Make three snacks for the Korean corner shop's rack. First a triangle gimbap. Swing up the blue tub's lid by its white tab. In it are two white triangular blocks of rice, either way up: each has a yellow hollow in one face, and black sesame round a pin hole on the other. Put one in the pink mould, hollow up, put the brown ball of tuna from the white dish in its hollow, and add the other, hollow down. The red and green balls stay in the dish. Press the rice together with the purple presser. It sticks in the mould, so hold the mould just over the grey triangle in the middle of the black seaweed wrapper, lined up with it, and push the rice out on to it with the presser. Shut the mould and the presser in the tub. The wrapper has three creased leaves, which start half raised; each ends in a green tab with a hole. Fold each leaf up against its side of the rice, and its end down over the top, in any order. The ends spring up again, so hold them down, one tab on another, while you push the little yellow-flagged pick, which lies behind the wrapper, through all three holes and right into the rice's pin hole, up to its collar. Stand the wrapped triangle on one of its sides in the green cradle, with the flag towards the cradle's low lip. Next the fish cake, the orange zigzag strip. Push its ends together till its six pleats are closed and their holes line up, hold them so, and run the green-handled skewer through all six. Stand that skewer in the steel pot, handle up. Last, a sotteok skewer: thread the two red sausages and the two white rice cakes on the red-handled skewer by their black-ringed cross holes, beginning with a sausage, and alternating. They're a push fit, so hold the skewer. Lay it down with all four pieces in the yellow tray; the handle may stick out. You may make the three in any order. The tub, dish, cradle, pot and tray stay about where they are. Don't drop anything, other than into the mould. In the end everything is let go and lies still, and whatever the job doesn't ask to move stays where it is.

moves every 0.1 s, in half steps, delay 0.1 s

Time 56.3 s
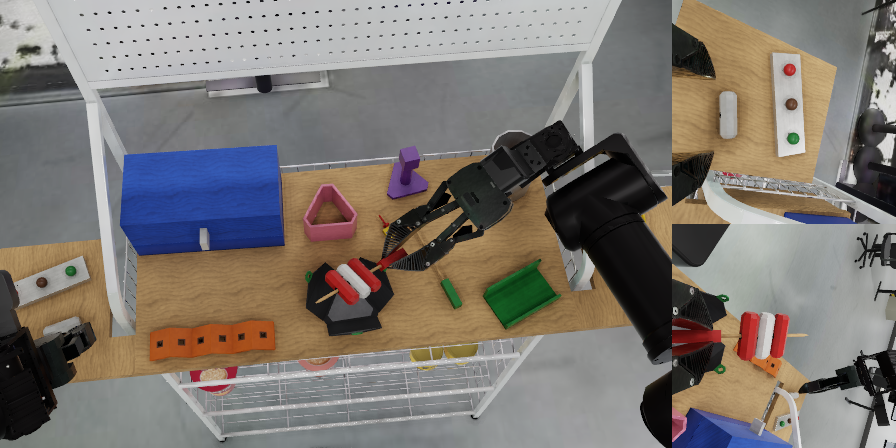C565 R518719338422547459445481582011e593681285 L404743320481584550593500536062e389657214

hold
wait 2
L499512510500498500500
L498522516
L498524516
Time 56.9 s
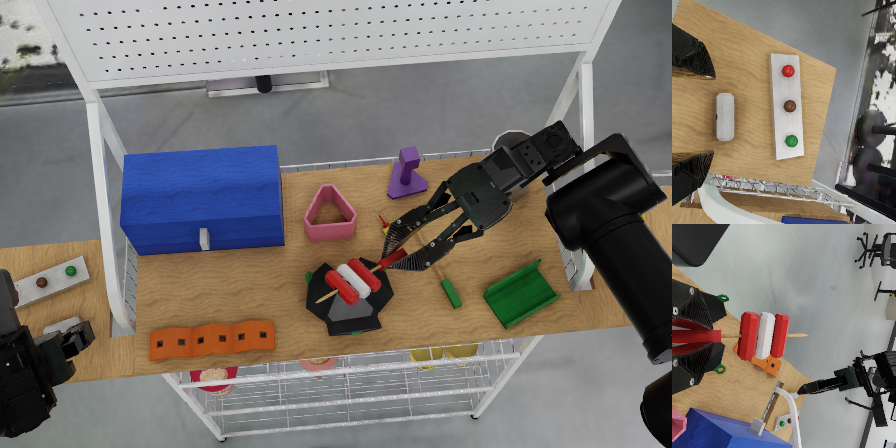C565 R518719338422547459445481582011e593681285 L403744321480584550593500536062e389657215

L496518514500498500500
L497512510
L497510508
L497512508
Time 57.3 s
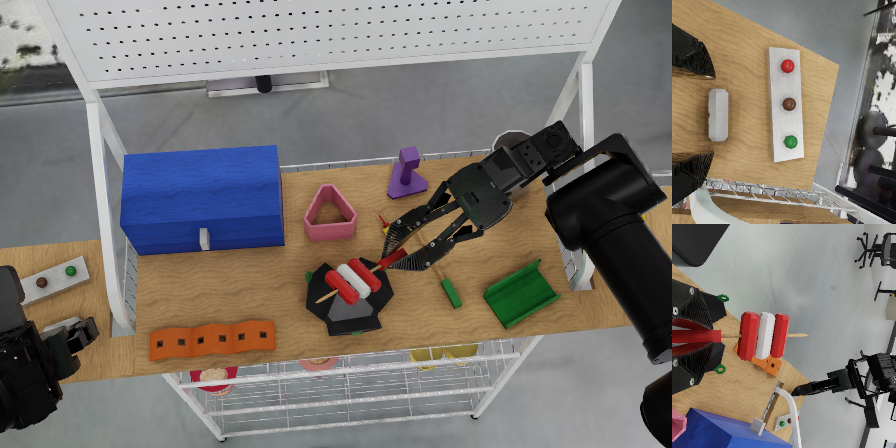C565 R518719338422547459445481582011e593681285 L403748323480585550593500537062e390659218

L499512510
L499512510
L499508508
L500504502500498500477
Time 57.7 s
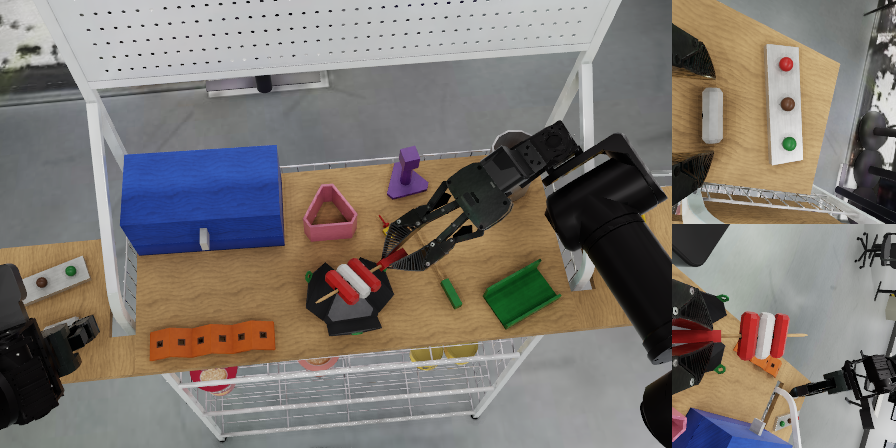C565 R518719338422547459445481582011e593681285 L402750325480585550593500537062e390660220

L500500502502498500477
L502500500500500500482
L502500500500502500491
L502500500500500500491
